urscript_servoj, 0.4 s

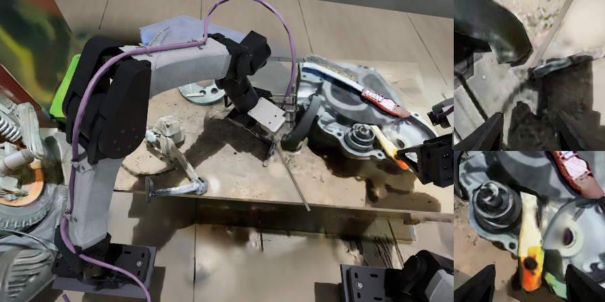R joints -18 50 41 -49 -26 -34, 234 -308 171, 60 27 -75, 41 -91 -1, 53. L joints -35 129 101 -51 25 90, 344 -24 56, -11 -45 -89, -80 58 -19, 39. Camera -31 10 618, 47 8 -88, 9 -99 -4
servoj([-0.3195, 0.8661, 0.7174, -0.8486, -0.4614, -0.5950]) # right
rq_move(104) # right
servoj([-0.6195, 2.2580, 1.7682, -0.8961, 0.4405, 1.5793]) # left
rq_move(143) # left

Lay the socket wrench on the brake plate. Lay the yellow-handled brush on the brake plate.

servoj([-0.2523, 0.9027, 0.5566, -0.6172, -0.4124, -0.5109]) # right
rq_move(101) # right
servoj([-0.6207, 2.3204, 1.6982, -0.7691, 0.4912, 1.5737]) # left
rq_move(140) # left
